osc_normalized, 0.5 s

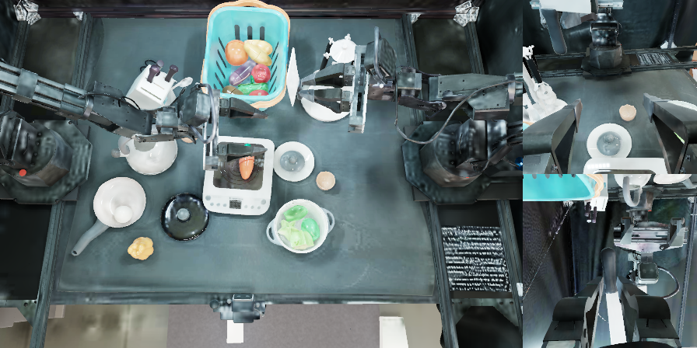R 54 -111 268, 15 97 -16, -99 15 0, 14. L -3 -34 197, -2 -99 -11, -100 2 0, 65. Camera -297 -27 865, 30 -1 -95, 0 -100 1

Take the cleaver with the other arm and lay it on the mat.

[-0.198, 0.035, -0.108, 0.281, 0.077, 0.136, 1.00, -0.002, 0.000, 0.000, 0.000, 0.000, 0.000, -1.00]
